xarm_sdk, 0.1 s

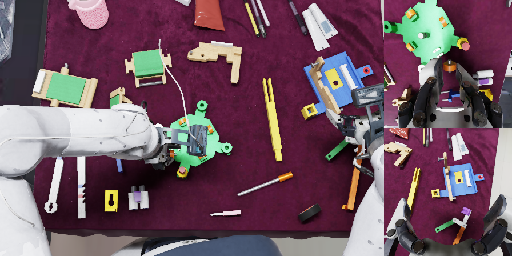R 463 -342 196, 81 21 -55, 25 -97 1, 126. L 351 78 111, 1 -33 -94, -100 3 -2, 20. Camera 118 21 1326, 24 0 -97, 2 -100 0
right.set_servo_cartesian([462.6, -341.6, 195.9, 179.3, -56.3, 15.1])
right.set_gripper_position(850)
left.set_servo_cartesian([351.2, 77.6, 111.1, -178.9, -19.1, -92.0])
left.set_gripper_position(135)

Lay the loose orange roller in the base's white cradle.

left.set_servo_cartesian([365.5, 74.5, 85.4, -179.5, -19.5, -74.8])
left.set_gripper_position(0)
